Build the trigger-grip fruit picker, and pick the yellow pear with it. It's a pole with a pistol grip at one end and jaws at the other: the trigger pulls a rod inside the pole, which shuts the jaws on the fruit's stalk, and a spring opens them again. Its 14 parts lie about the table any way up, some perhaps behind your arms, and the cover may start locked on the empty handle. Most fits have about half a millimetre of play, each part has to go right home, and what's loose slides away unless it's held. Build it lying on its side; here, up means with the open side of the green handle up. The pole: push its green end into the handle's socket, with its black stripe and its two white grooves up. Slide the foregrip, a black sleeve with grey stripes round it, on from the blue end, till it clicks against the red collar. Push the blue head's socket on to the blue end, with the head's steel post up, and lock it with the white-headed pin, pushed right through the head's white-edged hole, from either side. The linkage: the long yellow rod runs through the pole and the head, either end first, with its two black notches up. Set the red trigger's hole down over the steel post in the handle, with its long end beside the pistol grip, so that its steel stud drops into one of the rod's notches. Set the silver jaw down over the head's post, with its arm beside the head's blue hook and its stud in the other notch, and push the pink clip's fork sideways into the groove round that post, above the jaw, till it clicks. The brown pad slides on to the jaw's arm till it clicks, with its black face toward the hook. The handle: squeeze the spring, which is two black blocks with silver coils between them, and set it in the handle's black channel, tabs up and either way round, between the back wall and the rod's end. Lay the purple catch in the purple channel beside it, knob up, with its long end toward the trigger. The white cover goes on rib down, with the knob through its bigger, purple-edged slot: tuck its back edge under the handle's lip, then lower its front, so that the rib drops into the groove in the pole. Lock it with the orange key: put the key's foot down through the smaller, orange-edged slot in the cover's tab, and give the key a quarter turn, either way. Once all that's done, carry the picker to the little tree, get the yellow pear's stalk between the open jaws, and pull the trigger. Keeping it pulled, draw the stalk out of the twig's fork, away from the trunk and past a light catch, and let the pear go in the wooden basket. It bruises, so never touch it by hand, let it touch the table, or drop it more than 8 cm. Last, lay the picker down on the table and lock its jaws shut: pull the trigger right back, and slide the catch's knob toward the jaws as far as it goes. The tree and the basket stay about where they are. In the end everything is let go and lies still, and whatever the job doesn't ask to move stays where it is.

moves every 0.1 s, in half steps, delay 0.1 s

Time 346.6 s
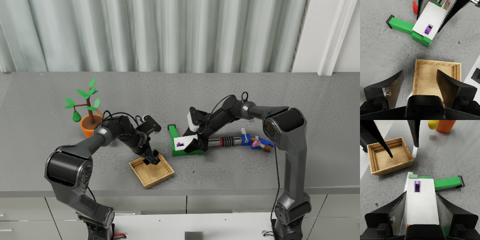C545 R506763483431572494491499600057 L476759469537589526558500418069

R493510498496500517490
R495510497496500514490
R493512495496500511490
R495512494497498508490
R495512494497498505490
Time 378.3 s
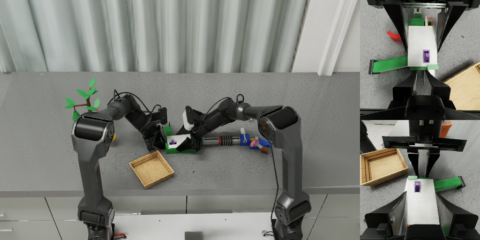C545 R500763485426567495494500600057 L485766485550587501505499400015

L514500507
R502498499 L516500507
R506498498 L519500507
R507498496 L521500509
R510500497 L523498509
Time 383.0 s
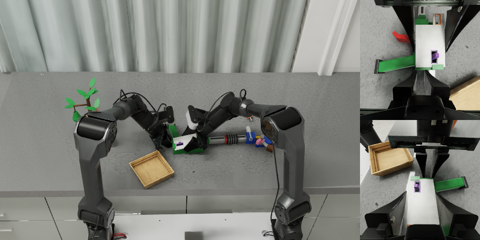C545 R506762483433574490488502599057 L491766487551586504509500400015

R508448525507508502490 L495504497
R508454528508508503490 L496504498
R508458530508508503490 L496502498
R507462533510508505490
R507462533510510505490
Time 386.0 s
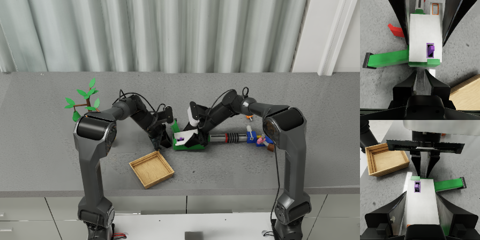C545 R506760486432573495491498600057 L490766487550586504509500400015

R500522494
R500520494493500498490
R500518494493500498490
R500518494493500498490
R500518494493500498490
R500518494493500498490
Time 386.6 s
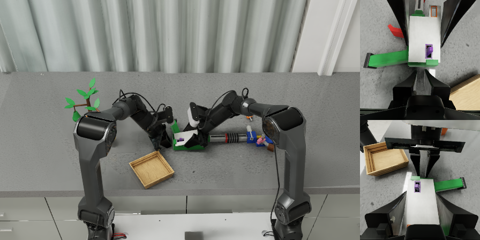C545 R506761487432573496491498600057 L490766487550586504509500400015

R500514494
R500510494
R500508494
R500506494
R502504496
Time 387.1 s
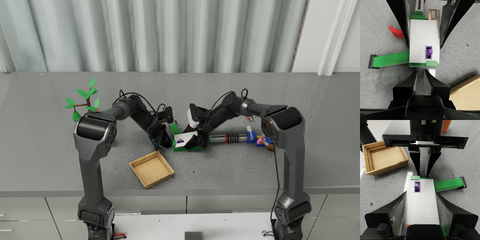C545 R506762486432573494491499600057 L490766487550586504509500400015

R500502497
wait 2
R502500499
R503498503500502497490
R505498503500502494490
R507496505500500494490
R505496503502498493490
R505496503503498492490
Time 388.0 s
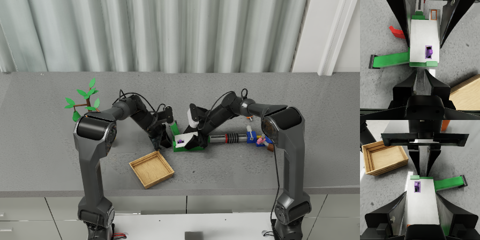C545 R507762486433574494492501600057 L490766487550586504509500400015

R503496503505498493490
R501494502505498496490
R501496502505498496490
R500496503505498496490
R500496503
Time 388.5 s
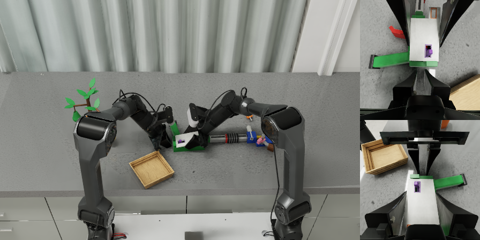C545 R507762487435576494492502600057 L490766487550586504509500400015

hold
hold
hold
hold
hold
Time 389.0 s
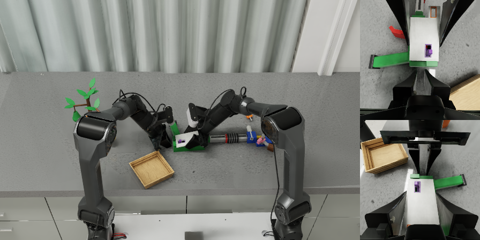C545 R507762487436577494491500600057 L490766487550586504509500400015

R503496503
R505494506
R504492507
R504488507
R504486505
R503486503
R503486503498502504490
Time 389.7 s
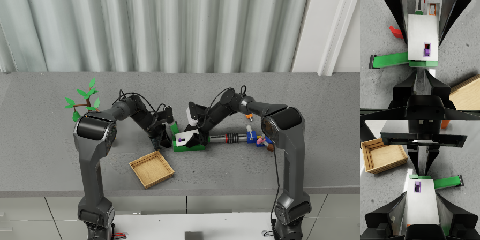C545 R508761487436577494491500600057 L490766487550586504509500400015

R500484503
R500488503
R500490503
R500492503
R500494503
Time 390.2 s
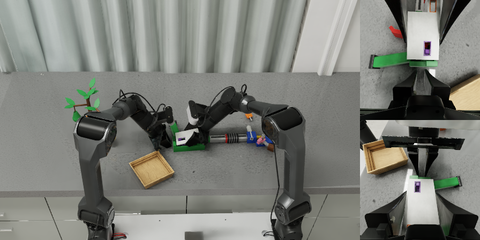C545 R508760487436577494491500600057 L490766487550586504509500400015

R500494503
R500496503
hold
hold
hold
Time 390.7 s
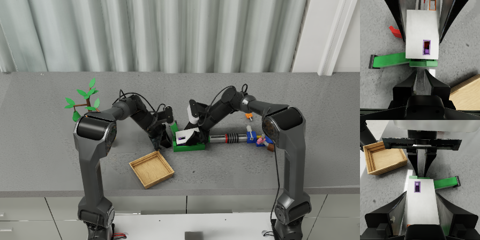C545 R508759488435576495492500600057 L490766487550586504509500400015

hold
R501478502
R502458506500502500490
R514446541502522506490
R529448573505540509490
R546464606506556513490
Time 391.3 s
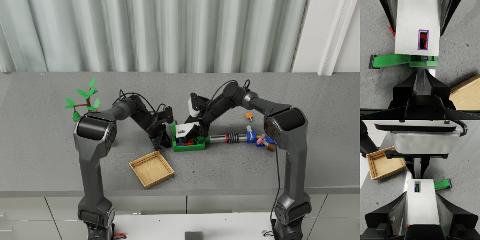C545 R508752491433574498497500600057 L490766487550586504509500400015

R556472626506566516490
R563494625506568516490
R568512616506564516490
R569536599503558510490
R570556585502552506490
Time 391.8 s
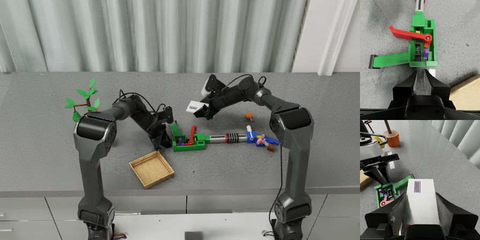C545 R520748513431566529539500592057 L490766487550586504509500400015

R569566568501544502490
R565566557500538497490
R556566544500530494490
R547566533500524494490
R528562518500512494490
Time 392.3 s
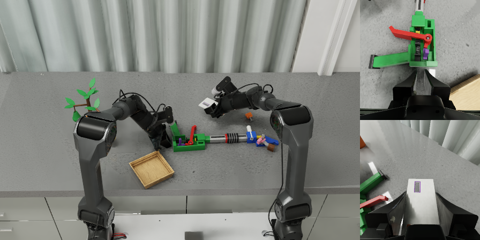C545 R532758525440564548564502577057 L490766487550586504509500400015

R515558508500504494490
R507542502499500493490
R506528498501498492490
R505518496502498493490
R503514495500498494490
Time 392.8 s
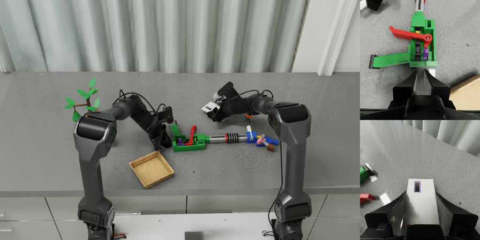C545 R534764527443564551567502574057 L490766487550586504509500400015

R502514496500498494490
R502514496500498494490
R500512494500496494490
R500510494
R499506496
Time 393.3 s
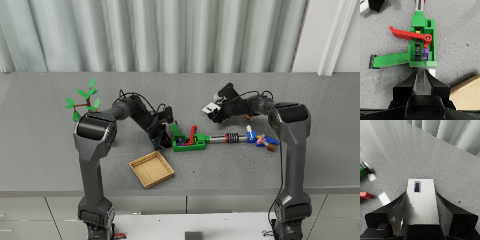C545 R535765527444565551567500574057 L490766487550586504509500400015

R497504497
R497502497
hold
hold
hold
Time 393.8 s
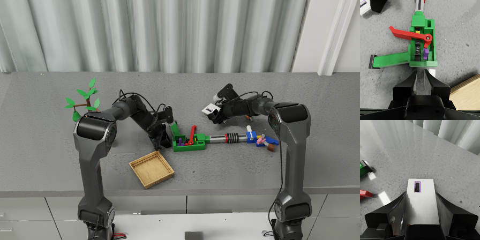C545 R535766526444565551566499575057 L490766487550586504509500400015

hold
R500504500
R500508500
R501512502498502501490
R501512502
R503508503
R503502503
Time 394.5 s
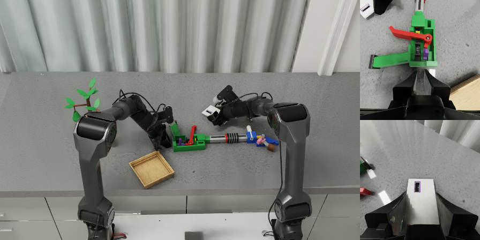C545 R535768526444566550566499575057 L490766487550586504509500400015

R503498503
R503498503
R501498504
R501498504
R503498503
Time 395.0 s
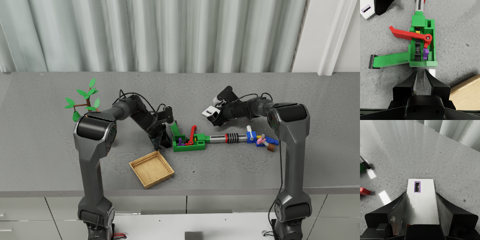C545 R535769526444566550566500575057 L490766487550586504509500400015

hold
hold
hold
R501498502500500500517
R500498500500500500517
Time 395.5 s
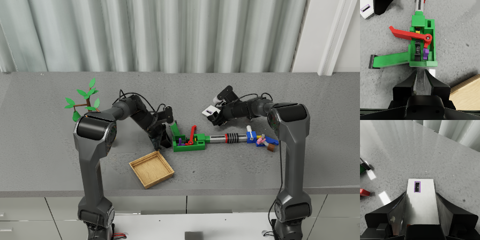C545 R535768526444566550567500574058 L490766487550586504509500400015

R500498500500500500514
hold
hold
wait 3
R506482495
R512464490
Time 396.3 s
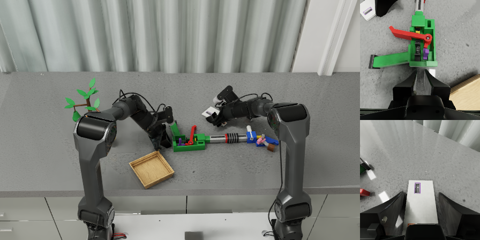C545 R535768526444566550567500574073 L490766487550586504509500400015

R508436475502490499500
R500416460502478496500
R491422437501456486500
R487434424500442476500
R503460411494436466500
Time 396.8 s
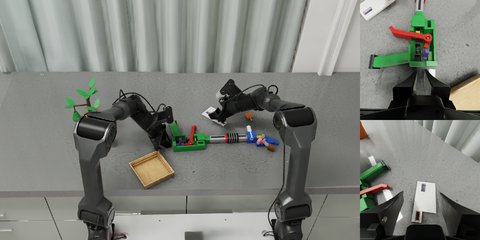C545 R535757519440568541554497584073 L490766487550586504509500400015

R517482403492434460500
R538498409489442457500
R550508417486448456500
R556518433487460461500
R557526446488466465500
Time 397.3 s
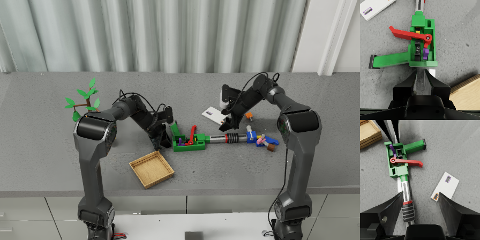C545 R541753500450586510512496599073 L490766487550586504509500400015

R548530461492474472500
R541530470493480477500
R524524482495488485500
R511518488496494493500
R503514492
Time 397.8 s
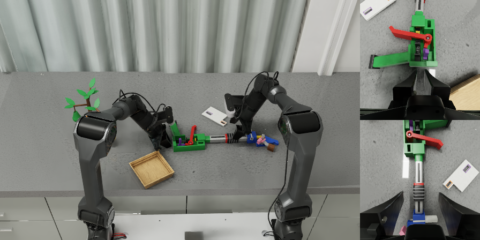C545 R549756494465594500497499600073 L490766487550586504509500400015

R500512494
R500512494
R500512494
R499512496
R499508498
R500506500
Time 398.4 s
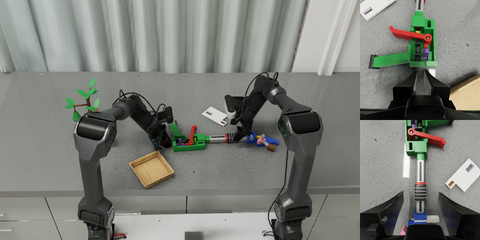C545 R549757493465594499496500600073 L490766487550586504509500400015

R498506501
R498506501
R498504501
R498504501
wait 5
R497514500500500500479
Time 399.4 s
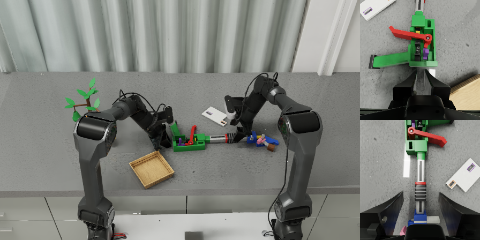C545 R549758493465594498496500600073 L490766487550586504509500400015

R494530500500498500479
R492544499500498500489
R490548501
R490540501
R490530501
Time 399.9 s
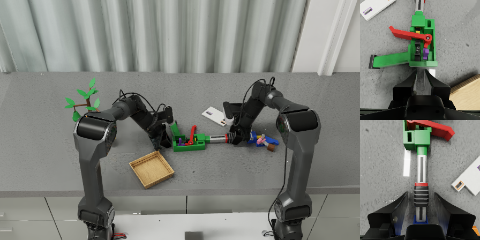C545 R549765492467594498495501600052 L490766487550586504509500400015

R493516501
R493506501
R494498500
R494496500
R496498498
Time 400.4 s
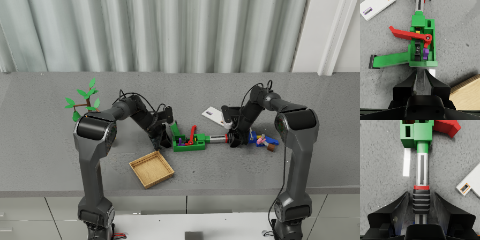C545 R548768492467594498494500600052 L490766487550586504509500400015

R496496498
R496498498
hold
hold
hold
hold
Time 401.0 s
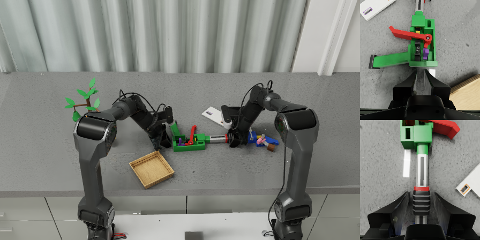C545 R548768492466594498495500600052 L490766487550586504509500400015

R500498500500500500460 L505500506
R500498500500500500460 L509498513
R500498500500500500463 L510498512
R500498500500500500470 L512500511
R500498500500500500470 L512502505
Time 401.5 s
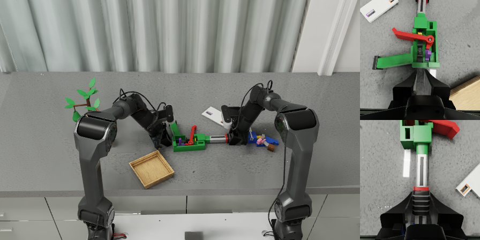C545 R548768492466594498495500600030 L491765488550586505509501400015

R500498500500500500470 L513504502
L510504502
L505502503
L505502503
L505502503
L505502503
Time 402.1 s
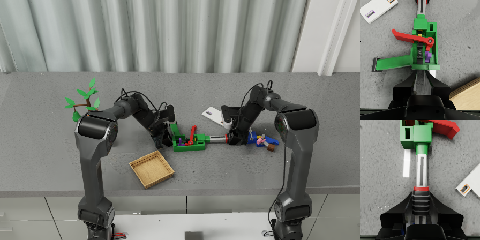C545 R548768492466594498495500600030 L492765488550586505509500400015

L503502503
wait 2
R494500500
R489500499
R486500499
R484500500
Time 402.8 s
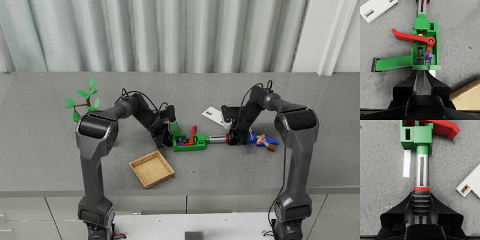C545 R547768492466594498495500600030 L492766489550587504509500400015

R483500502
R481498503
R483500504
R482500507
R484500509
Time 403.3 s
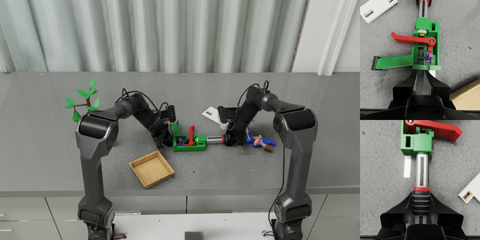C545 R544768491466594497494502600030 L492766489550587504509500400015

R487500509
R485500510
R482500510
R482498510
R484500509
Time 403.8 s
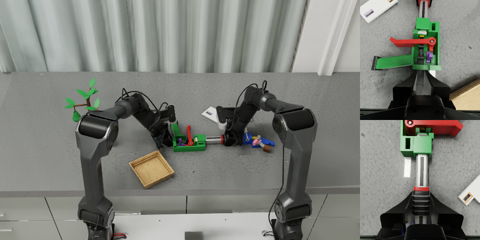C545 R543768491466594496495502600030 L492766489550587504509500400015

R489500509
R492500509
R492500509
R492500509
R492500509
R492500509
R492500509
R494500508
R494500505
R495500504
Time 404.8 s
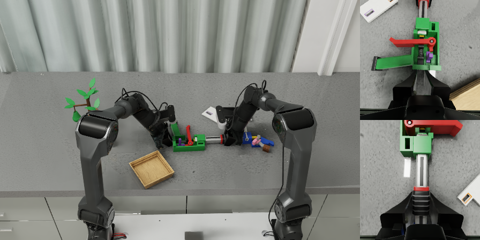C545 R543768492466594497495502600030 L492766489550587504509500400015

R494500502
R494500502
R496500501
hold
hold
hold
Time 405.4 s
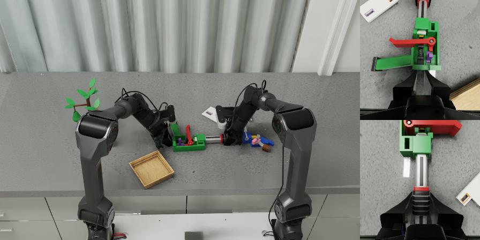C545 R543768492466594497494501600030 L492766489550587504509500400015

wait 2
R497500500498500501519
R497500500498500501519
R499498498498500501515
R514502498 L494500502
R521502497 L493500504
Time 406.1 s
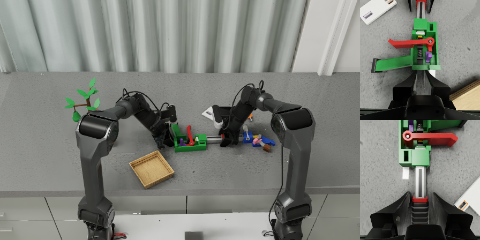C545 R539768492464593498494499600047 L493766488550586504508500400015

R520502496 L493500504
R517502496 L493500504
R512502495 L493500504
R506502495 L495500504
R509480498 L487480503
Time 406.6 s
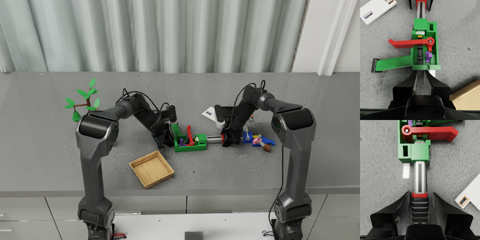C545 R542768493465594498495500600047 L493766488550586504508500400015

R513458500500500497500 L480458501498498501500
R525428505507502496500 L486434499490484506500
R533404508516502494500 L498418494482472513500
R553404510524504488500 L506426495474454519500
R570410511528506484500 L512442495471442525500
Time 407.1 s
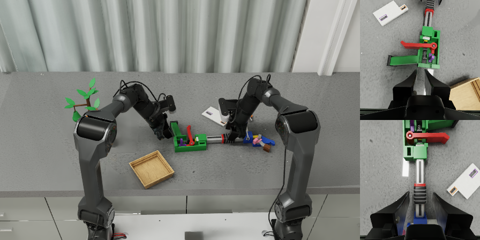C545 R546758493468595501495497600047 L491756491546588505521495402015

R595438513528506474500 L515464503475426526500
R614462516527504467500 L519480510480418525500
R614494516520502465500 L523494520487412522500
R607516511513500465500 L525498526493408519500
R582540509508496472500 L527494532500408516500
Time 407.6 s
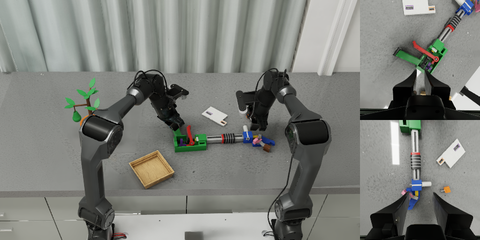C545 R566748494486598515497484599047 L496749491528596510568488428015

R563550512505496478500 L530490535508408512500
R543548513504496483500 L530496535512412508500
R535546513502496487500 L529502533514418507500
R522534513502494490500 L523516533515430505500
R513522512502494493500 L520526533515438508500
